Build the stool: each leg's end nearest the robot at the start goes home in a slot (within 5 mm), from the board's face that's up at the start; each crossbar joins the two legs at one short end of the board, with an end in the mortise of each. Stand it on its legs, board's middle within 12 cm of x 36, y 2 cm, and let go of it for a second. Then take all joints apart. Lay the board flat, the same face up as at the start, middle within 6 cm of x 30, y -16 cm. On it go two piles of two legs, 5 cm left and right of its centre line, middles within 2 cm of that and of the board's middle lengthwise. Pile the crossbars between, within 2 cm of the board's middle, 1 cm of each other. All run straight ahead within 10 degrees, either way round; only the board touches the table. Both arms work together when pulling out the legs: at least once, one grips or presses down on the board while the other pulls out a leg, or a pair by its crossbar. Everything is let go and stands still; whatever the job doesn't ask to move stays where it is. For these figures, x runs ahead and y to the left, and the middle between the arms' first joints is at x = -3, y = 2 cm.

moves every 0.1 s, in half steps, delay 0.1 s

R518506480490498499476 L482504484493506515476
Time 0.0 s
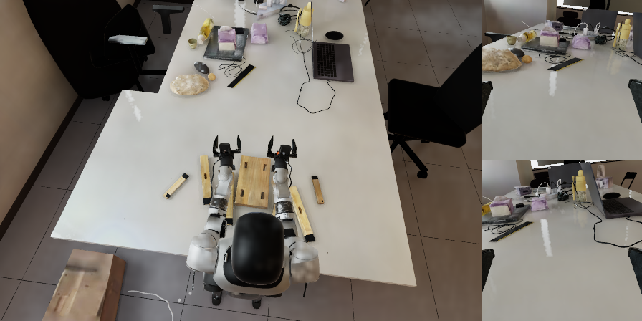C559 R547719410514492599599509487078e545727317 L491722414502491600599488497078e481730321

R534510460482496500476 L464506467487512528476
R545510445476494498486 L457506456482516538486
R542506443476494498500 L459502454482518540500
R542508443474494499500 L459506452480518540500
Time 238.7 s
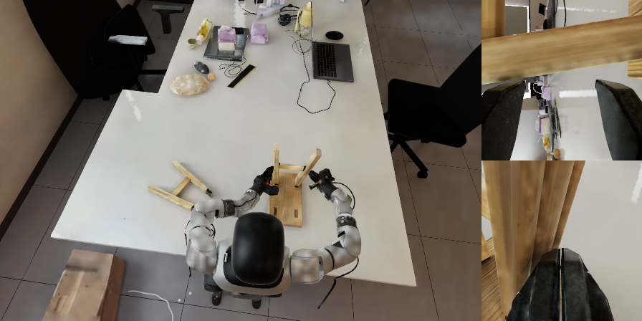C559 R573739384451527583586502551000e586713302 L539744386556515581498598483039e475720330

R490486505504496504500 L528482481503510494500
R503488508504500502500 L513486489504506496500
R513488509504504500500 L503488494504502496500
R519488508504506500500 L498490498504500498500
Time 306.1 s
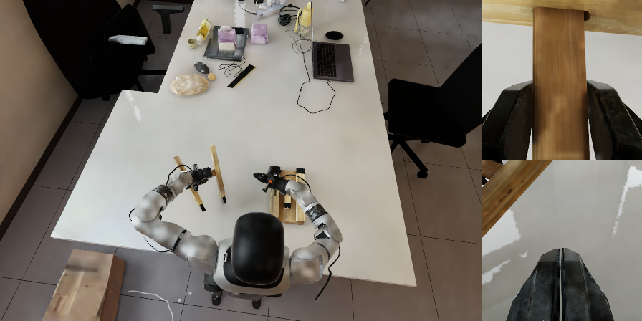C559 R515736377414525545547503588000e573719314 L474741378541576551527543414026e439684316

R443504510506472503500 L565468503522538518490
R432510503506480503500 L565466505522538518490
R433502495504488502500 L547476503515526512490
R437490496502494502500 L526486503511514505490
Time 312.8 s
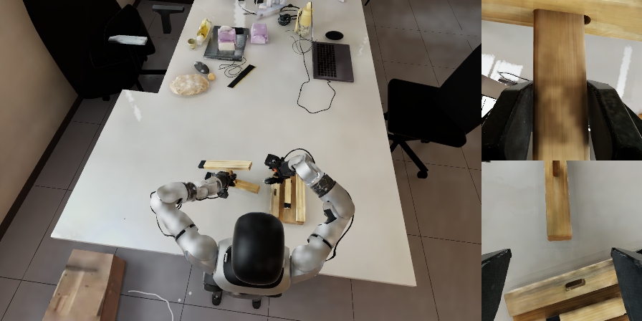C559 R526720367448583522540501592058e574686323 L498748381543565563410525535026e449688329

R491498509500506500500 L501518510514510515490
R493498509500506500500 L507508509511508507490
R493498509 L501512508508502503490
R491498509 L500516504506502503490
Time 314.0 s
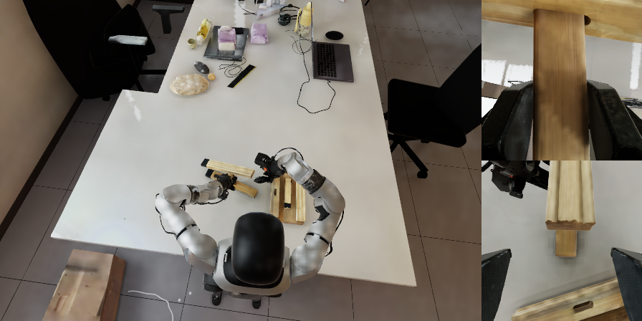C559 R519720368448583522541501591058e568686327 L499753383543562565411517542026e451693331

R507500505 L495518490494500505490
R507500507 L495518492494500505490
R507500507 L495518490494500505490
R507500505 L495516490496500504490
R504500504 L495516490496500504490
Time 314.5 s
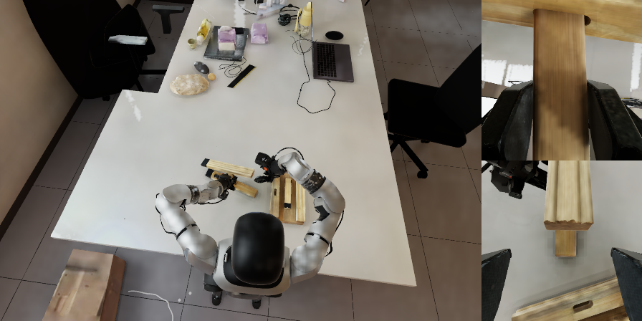C559 R520720368448583522542501591058e568686327 L499753383543562565411517543026e451693331

R504500504 L495516490494500505490
R504500502 L495516490494500505490
L495516490494500505490
L495514492496500504490
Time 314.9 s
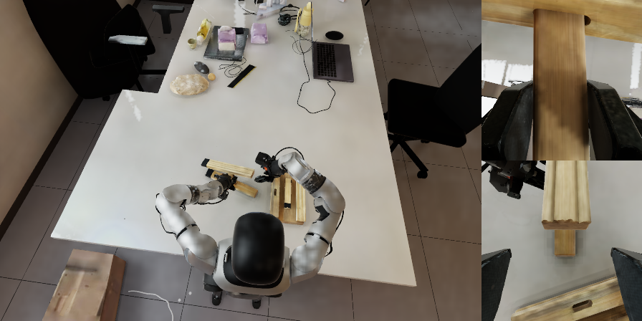C559 R520720368448583523542501591058e568687327 L499753383543562565411517543026e451693331

L495514492496500504490
L495514492496500504490
R477516512503498508500 L495516492494500505490
R454534525505496514500 L495516490494500505490
R439540534508494519500 L495516490494500505490
R460522526507496513500 L495514490
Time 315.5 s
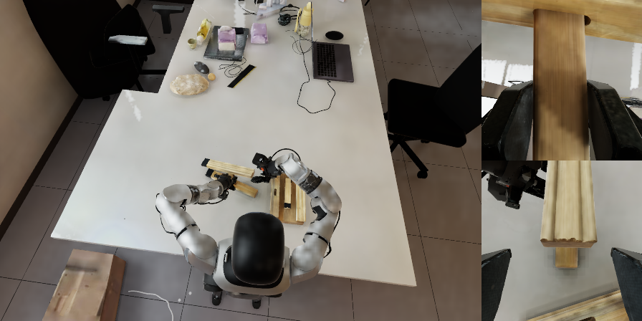C559 R515724370444580523541503591058e567690328 L499753383543562565411517543026e451693331

R466516524507498509500 L495514490
R466518520505498508500 L495514490
R462524518503498506500 L495514490
R474520517502500504500 L495514492
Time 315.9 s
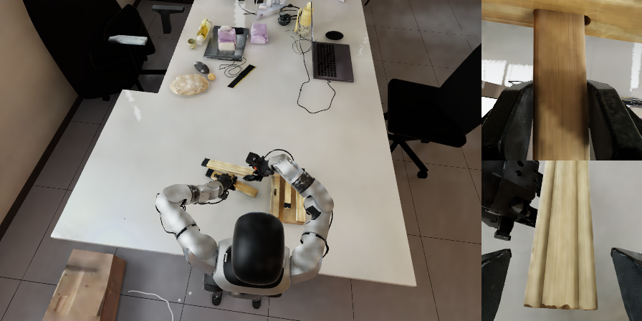C559 R509728374439576524540502592058e563694330 L499753383543562565411516543026e451693331

R477516510 L495514492
R481514508 L495514492
R483512506 L495514492
R483512506 L495514492
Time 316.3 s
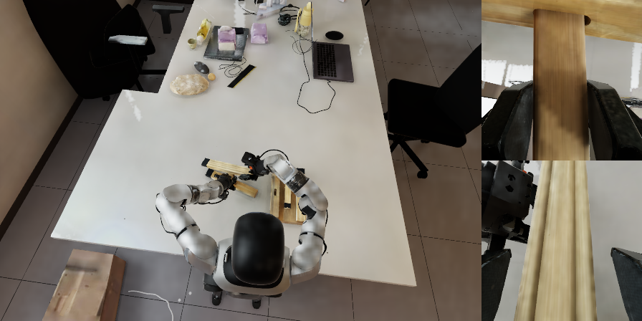C559 R505731376438575525540503592058e559696331 L499753383543562565411516543026e451693331

R484510506 L495514492
R483508506 L495514492
R482506504 L495514492
R488504501 L495514492
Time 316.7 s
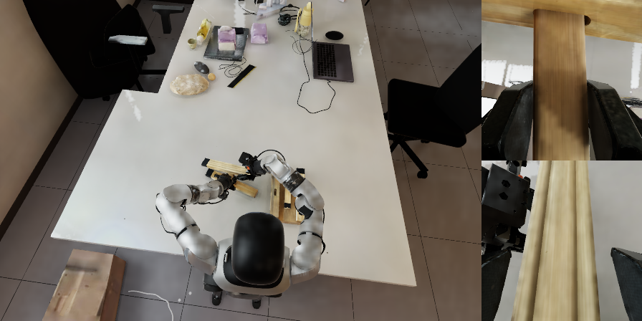C559 R503732377438575525540503591058e557697331 L499753383543562565411516543026e451693331

R492500501 L495514492
R494498499 L495514492
R496500498 L495514490
R494498499 L495514490
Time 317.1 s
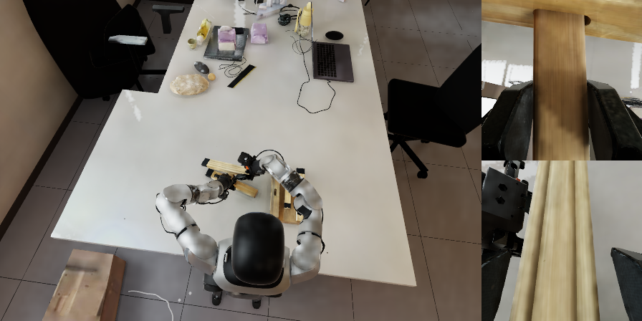C559 R502733378438575525541503591058e556697331 L499753383543562565411516543026e451693331

R494498499 L495514492
R496498498 L495514492
L495514492
L495514492
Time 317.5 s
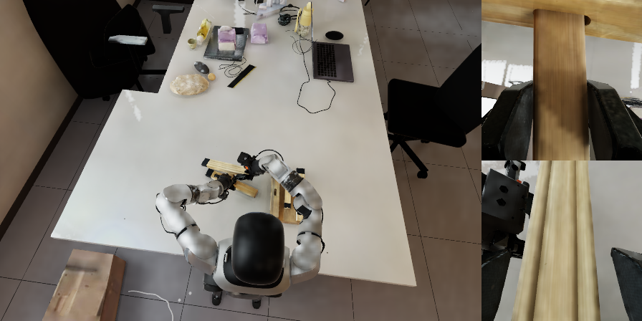C559 R502733378438575525540502592058e555696331 L499753383543562565411516543026e451693331

R498500498500498500460 L495514490
R498500498500498500460 L495514492
R500500500500500500460 L495514492
R500500500500500502466 L495514490
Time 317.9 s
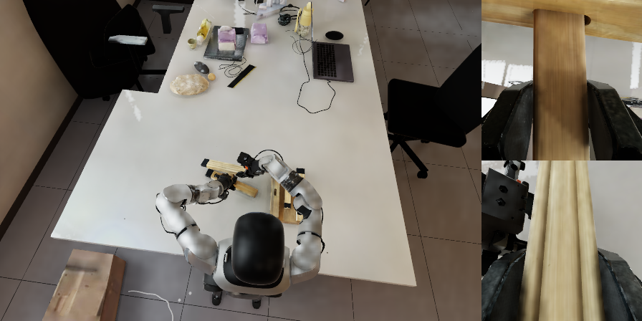C559 R502733378439575526540501592036e555696331 L499753383543562565411516543026e451693331

R500500498500500502466 L495514490
R500498498500500500466 L495514490
L495514490
L495514490
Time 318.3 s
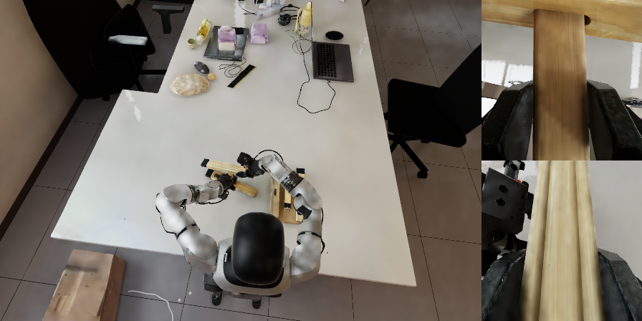C559 R502733378439575526540501592035e555696331 L499753383543562565411516543026e451693331

R500496500 L495514492
R498492500 L495514492
R498484500 L495514490
R496476502 L495514492
R492466503 L493514493
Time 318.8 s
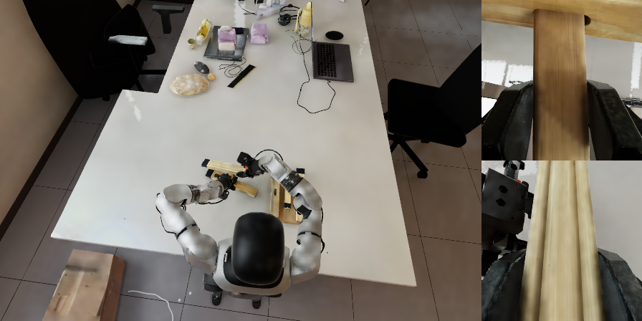C559 R502732378440576525541502591035e555695332 L500753383543562565411516543026e452693331

R488456505 L491514493
R486444505505496506490 L489514493
R483432506505496508490 L487516493496498504490
R480442504507494507490 L485520491494498505490
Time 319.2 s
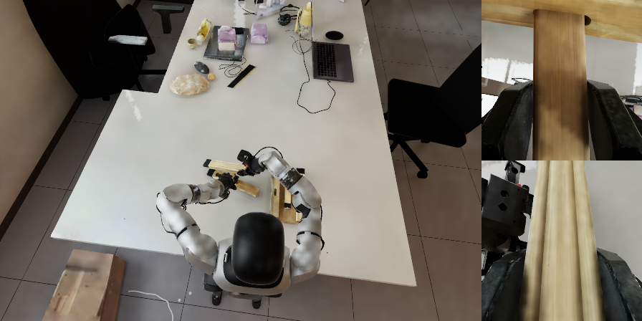C559 R503729378443578525543503590035e554692332 L501751384545560566412517544026e452693331

R480454504507494507490 L483526488493498507490
R496488504 L491512493
R502502504 L491512493
L489512493
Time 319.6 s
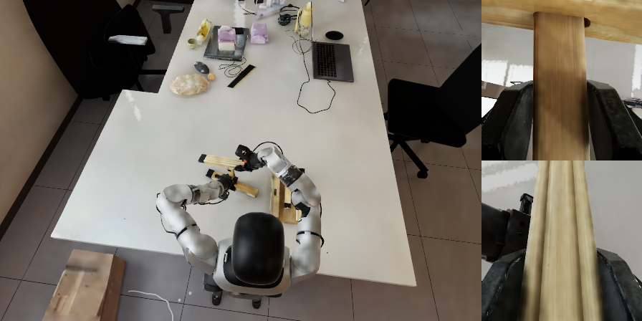C559 R500722378438575525540502592035e553689332 L500753382543562565411516544026e452693331

L489512495
L491512495
L491512495
L491512495
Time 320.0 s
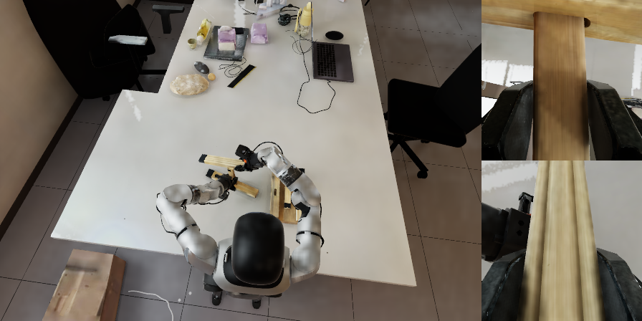C559 R500722379439575525540502592035e553690332 L500753382543562565411516543026e452693331

R515500505504514504490 L491512495
R529500509507530505490 L491512495
R539500504509538507490 L491512495
R544496501509542505490 L491512495
R557498486511540507490 L491512495
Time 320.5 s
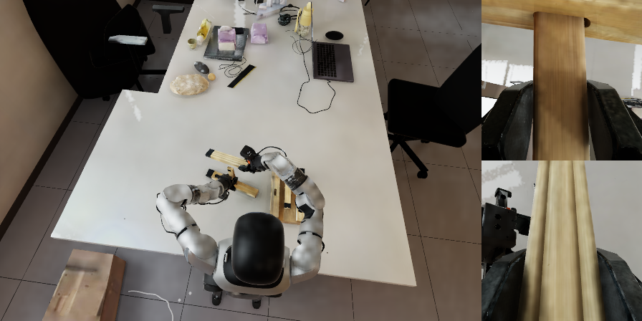C559 R507724380445572541558499581035e558696330 L500753382543562565411516543026e452693331

R566502473511538507490 L491512495
R554496476511526505490 L491512495
R549494473508524503490 L491512495
R557500468508526503490 L491512495
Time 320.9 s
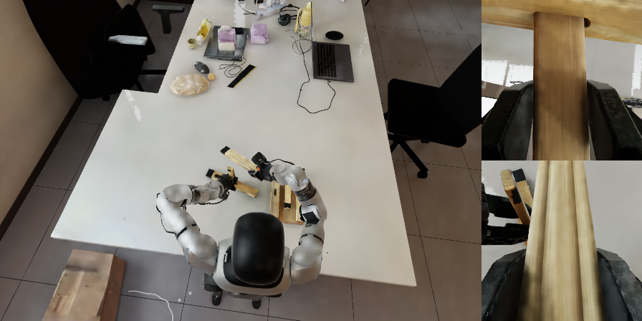C559 R516725377452569554572497569035e563707327 L500753382543562565411516543026e452693331

R560510460507524505490e532550462 L491512495
R560506458509524505490 L491512495
R560508456509526505490 L491512495
R552506458509522507490e557522444 L491512495
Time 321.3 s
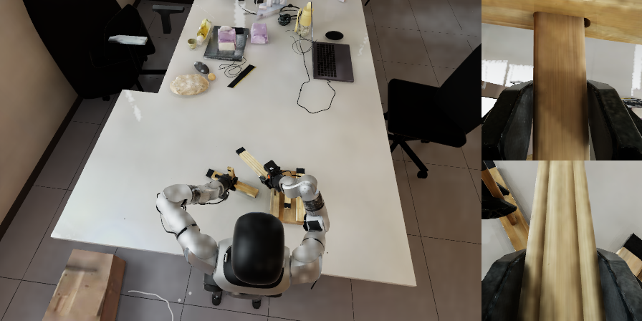C559 R529728370462566565584496553035e570715319 L500753382543562565411516543026e452693331

R554508460509526505490e562514435 L491512495
R556514462509528505490 L491512495
R544518463507524507490 L491512495
R551514471511528507490 L491512495
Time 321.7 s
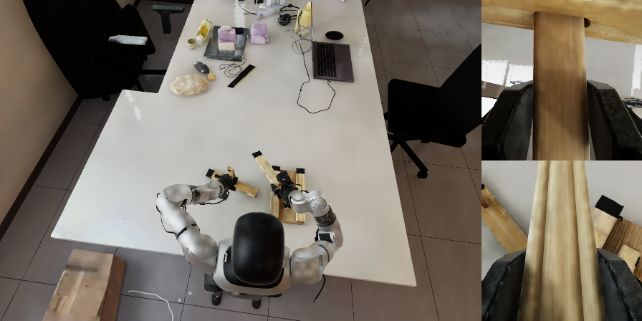C559 R538731365471563572591496540035e578719309 L500753382543562565411516543026e452693331

R566516473513534505490e528520421 L491512495
R558514480510530501490e525508435 L491512495
R558514482510530501490 L491512495
R556518478511532505490 L491512495
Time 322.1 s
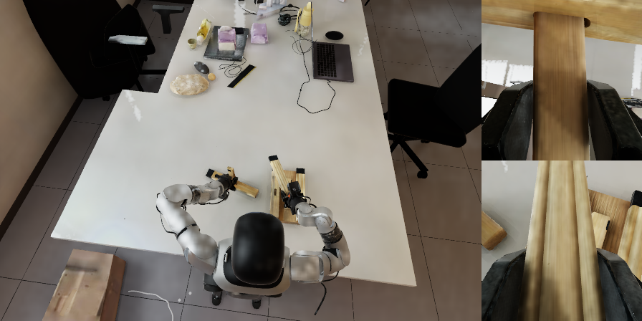C559 R548734360482559579597497524035e581723297 L500753382543562565411516543026e452693331

R554518482508530501490 L491512495
R556514482510530501490 L491512495
R562522478510534501490 L491512495
R554522478508528499490 L491512495
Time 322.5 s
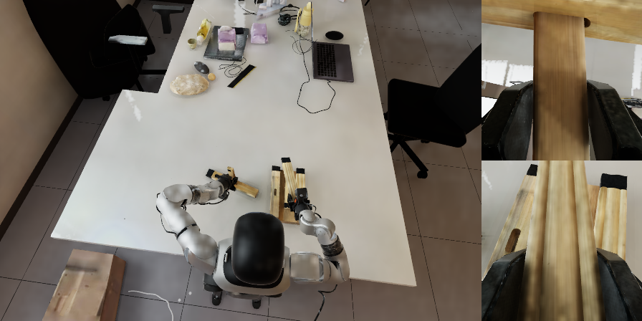C559 R557738357495556583600500506035e580727287 L500753382543562565411516543026e452693331

R543522488508522497490 L491512495
R533530489506516497490 L491512495
R529534487504516500490 L491512495
R517534490502508498490 L491512495
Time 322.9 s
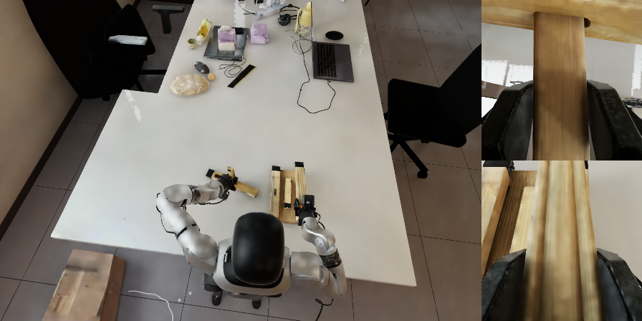C559 R565744354507553585600501491035e577730277 L500753382543562565411516543026e452693331

R507532493 L491512495
R503534492 L491512495
R501530492 L491512495
R501522492 L491512495
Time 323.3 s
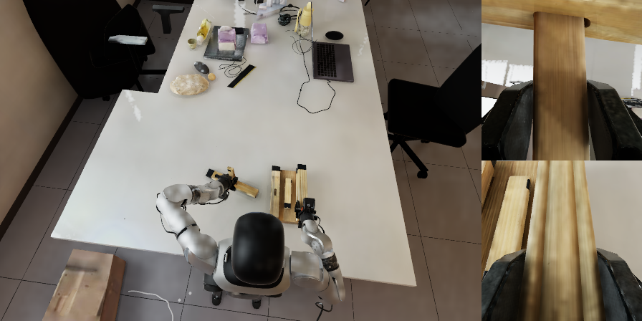C559 R566748354508552585599501490035e575730274 L500753382543562565411516543026e452693331

R499520492 L491512495
R499522490 L491512495
R499524490 L491512495
R499524490 L491512495
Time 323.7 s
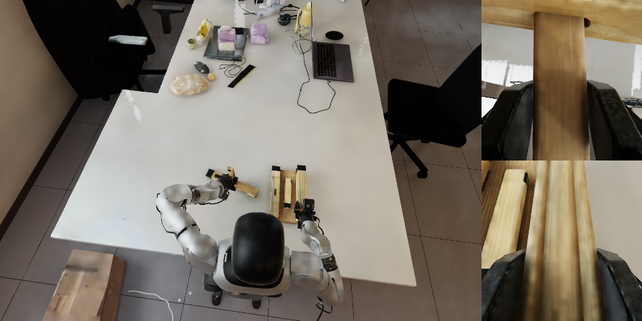C559 R566750354509552585599501490035e575730273 L500753382543562565411516543026e452693331

R499518490 L491512495
R499514490 L491512495
R499512488 L491512495
R499510488 L491512495
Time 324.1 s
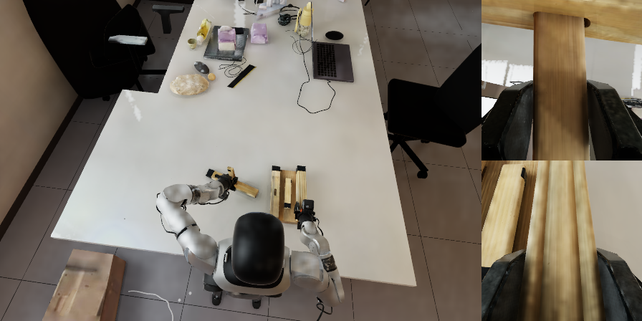C559 R566752355509551586599501489035e575730272 L500753382543562565411516543026e452693331

R497510488 L491512495
R497510488 L491512495
R497510488 L491512495
R497510490 L491512495
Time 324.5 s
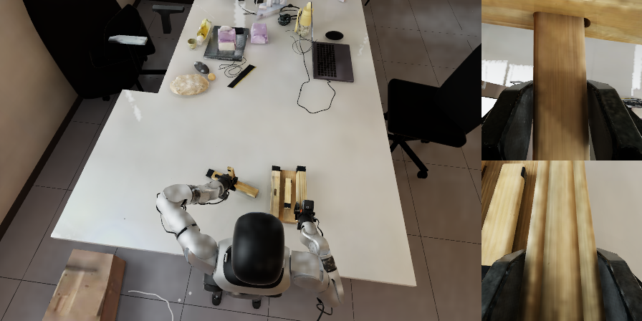C559 R566752354509551586599501489035e574730272 L500753382543562565411516543026e452693331

R497508494 L491512495
R500508496 L491512495
R500506496 L491512495
R498506496 L491512495
R500506496 L491512495
R500504498 L491512495
L491512495
L491512495
R500504498 L491512495
R500504498 L491512495
L491512495
R500500498500502500519 L491512495
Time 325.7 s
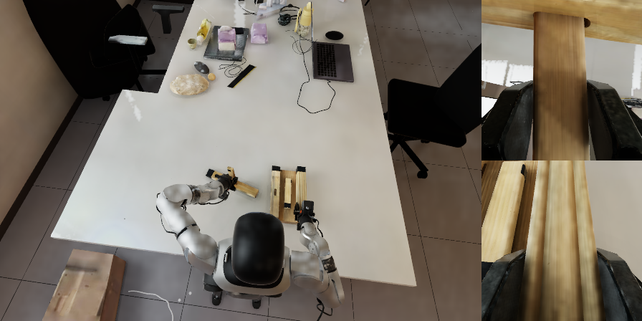C559 R566752354509551586599500489035e574730271 L500753382543562565411516543026e452693331

R500498500500502500519 L491512495
R498476504502500502516 L491512495
R497442514510500501500 L491512495
R482430520508488501500 L491512495
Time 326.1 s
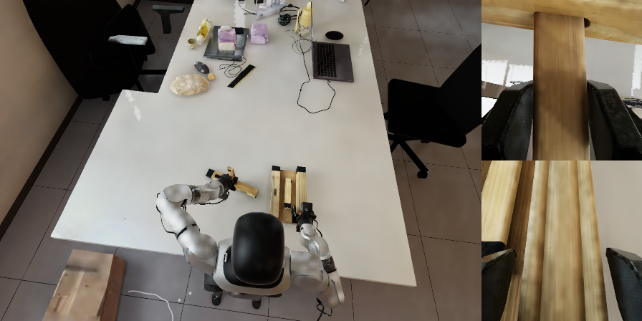C559 R565753352508556583600499490052e575730273 L500753382543562565411516543026e452693331

R468432523506480499500 L491512495
R449452529504468500500 L491512495
R437470533502462500500 L491512495
R429484533500458500500 L491512495
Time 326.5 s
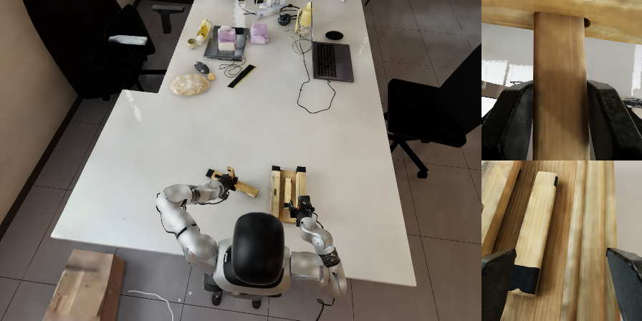C559 R559746355498556583600498504052e578729280 L500753382543562565411516543026e452693331

R427488534498456500500 L491512495
R425490534496456500500 L491512495
R427492534496456498500 L491512495
R427494534496456500500 L491510495
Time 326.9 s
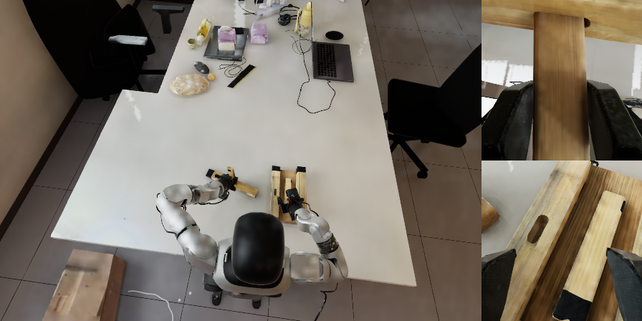C559 R546745360476559577595497532052e579727291 L500753382543562565411516543026e452693331

R429496533498456498500 L491512493
R434496539500458498500 L491512495
R432498539500458498500 L491512495
R430498541502458500500 L491512495
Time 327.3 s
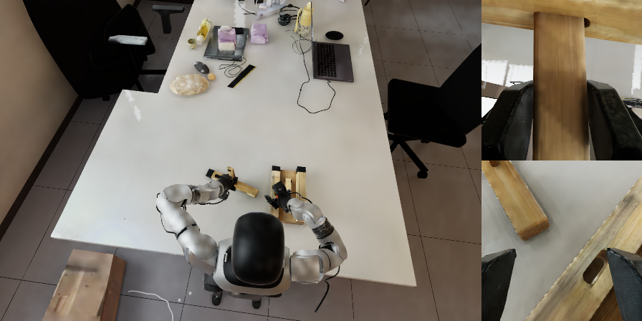C559 R533747364457564563582499558052e579723303 L500753382543562565411516543026e452693331

R428498542502456500500 L491512495
R453492533504472502500 L491512495
R457488533506476501500 L491512495
R455484533506474503500 L491512495
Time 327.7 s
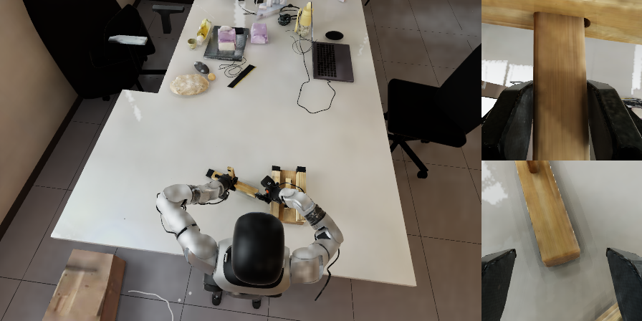C559 R523751367445568548567501575052e575718312 L500753382543562565411516543026e452693331

R452480537508472503500 L491512495
R469478531510482503500 L491512495
R473478527510486503500 L491512495
R473474529510486503500 L491512495
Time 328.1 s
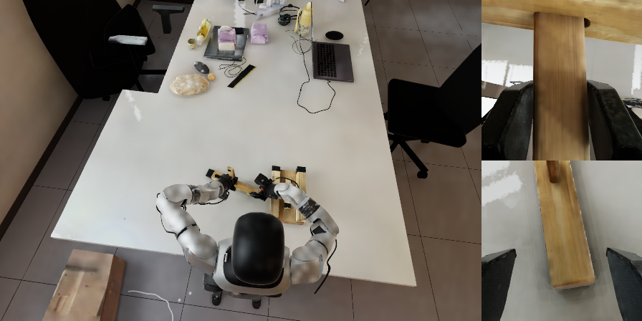C559 R517753369439570539556503583052e572716317 L500753382543562565411516543026e452693331

R469472529511486505500 L491512495
R473472529511486505500 L491512495
R475470529513488505500 L491512495
R475468529513488505500 L491512495
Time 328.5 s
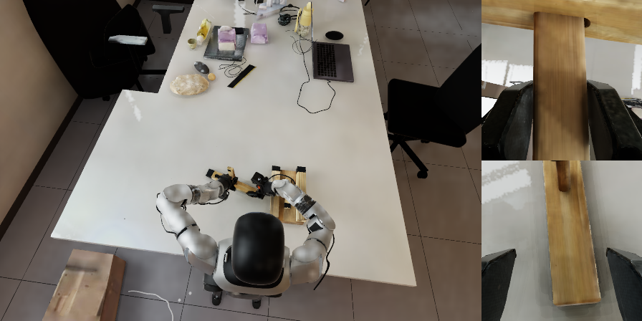C559 R514754370437570533550504587052e569715320 L500753382543562565411516543026e452693331

R475470527513488505500 L491512495
R479470526513490505500 L491512495
R482468524513492505500 L491512495
R486466522513496505500 L491512495
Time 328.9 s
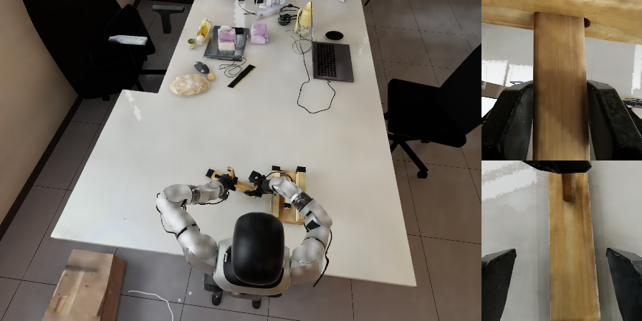C559 R511754371435571529545505589052e567714322 L500753382543562565411516543026e452693331

R488464521513496505500 L491512495
R486464520513496505500 L491512495
R488466519513496505500 L491512495
R488466519515498505500 L491512495
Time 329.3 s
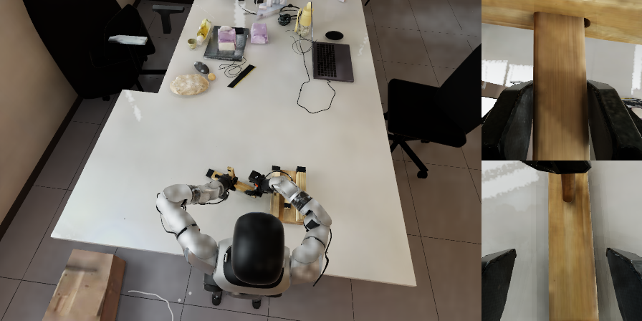C559 R511754372435571529544504589052e566713323 L500753382543562565411516543026e452693331

R490472517511498505500 L491512495
R493480511508500503500 L491512495
R497488508 L491512495
R500496502 L491512495
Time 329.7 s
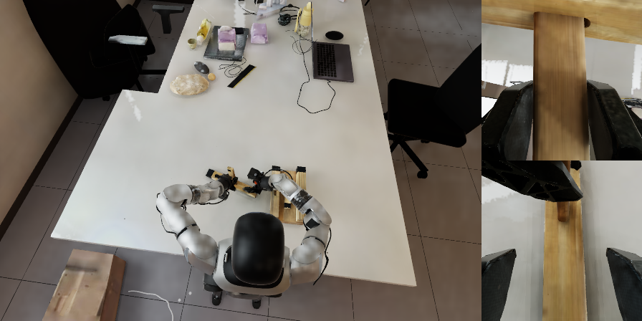C559 R510750373434568531543501590052e566712323 L500753382543562565411516543026e452693331

L491512495
L491512495
L491512495
L491512495
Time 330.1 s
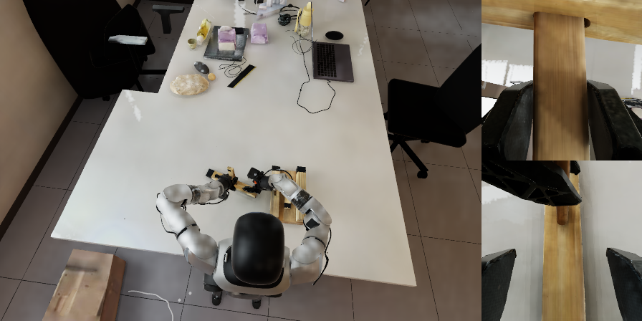C559 R510750374433568532543500590052e566713323 L500753382543562565411516543026e452693331

R494524503 L491512495
R487544507 L491512495
R487552509 L491512495
R490548505 L491512495
R496540502 L491512495
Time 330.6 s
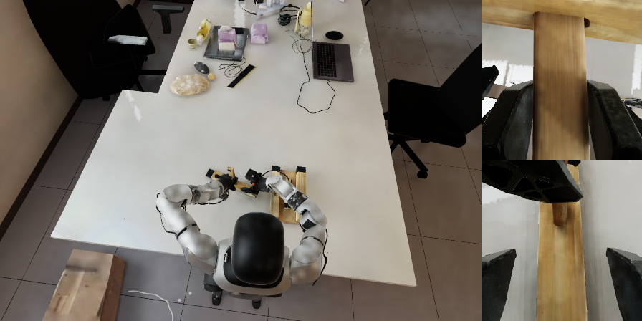C559 R508756375433567533544500590052e563715323 L500753382543562565411516543026e452693331

R494534501 L491512495
R494528501 L491512495
R496520498 L491512495
R500518496 L491512495
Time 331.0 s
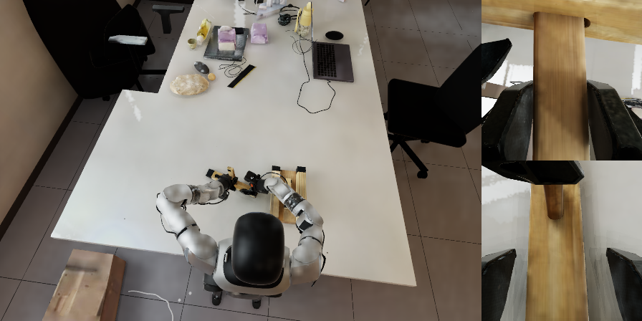C559 R507760376434567533545500590052e560717323 L500753382543562565411516543026e452693331

R499518494 L491512495
R497522494 L491512495
R495522494 L491512495
R495520494 L491512495
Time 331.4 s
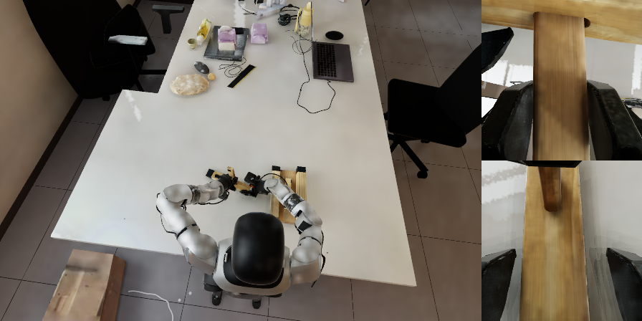C559 R507763376434567533545500589052e560717323 L500753382543562565411516543026e452693331

R498514496 L491510495
R500508496 L491512495
R497506494 L491512495
R497504494 L491512495
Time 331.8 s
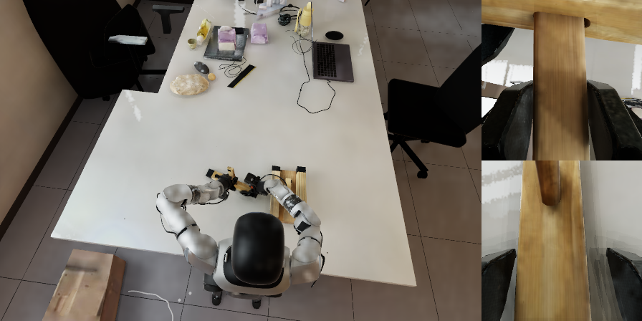C559 R507764376434567533545500589052e559718323 L500753382543562565411516543026e452693331

R497504494 L491512495
R497504494 L491512495
R498504496 L491512495
R498502496 L491512495
R498502498 L491512495
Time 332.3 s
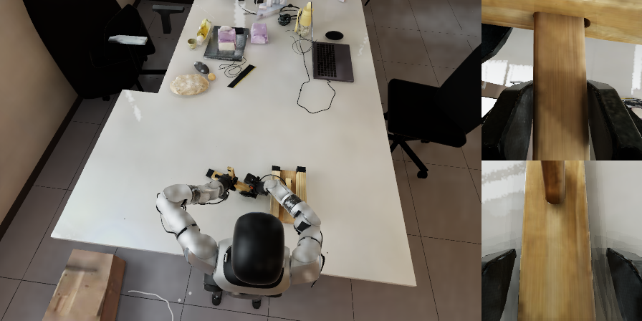C559 R507765376434568533544500590052e559718323 L500753382543562565411516543026e452693331

L491512495
R500502500498500500460 L491512495
R500500500498500500460 L491512495
R500498500500500502462 L491512495
